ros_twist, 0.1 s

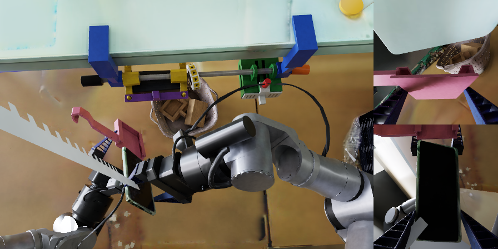R 258 102 283, -17 73 -66, -40 -67 -63, 80. L 398 170 128, 88 -48 -1, -38 -67 -63, 94. Camera 253 2 924, 24 0 -97, 0 -100 0

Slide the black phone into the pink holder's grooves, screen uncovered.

right_twist: {linear: {x: 0.004, y: 0.018, z: -0.015}, angular: {x: 0.00, y: 0.00, z: 0.00}}
right_gripper: {position: 0.039}
left_twist: {linear: {x: -0.011, y: 0.000, z: 0.006}, angular: {x: 0.00, y: 0.00, z: 0.00}}
left_gripper: {position: 0.053}
